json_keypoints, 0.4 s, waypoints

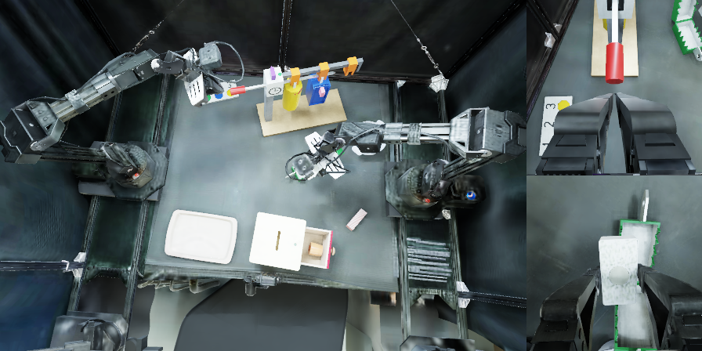R 30 -125 98, -14 18 -97, 81 59 0, 36. L 197 176 258, 18 -62 -76, -96 -28 0, 0. Camera -275 21 1054, 27 2 -96, 7 -100 0
{"right": {"points": [46.8, -146.6, 215.1, 7.7, -141.6, 98.3, 52.8, -108.5, 98.1]}, "left": {"points": [175.2, 250.2, 349.7, 187.2, 173.2, 257.9, 206.4, 178.8, 257.9]}}

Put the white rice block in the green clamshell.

{"right": {"points": [69.6, -136.4, 214.1, 45.3, -115.1, 98.1, 62.3, -104.7, 98.2]}, "left": {"points": [173.3, 249.7, 348.7, 186.7, 172.9, 257.0, 205.9, 178.8, 257.1]}}
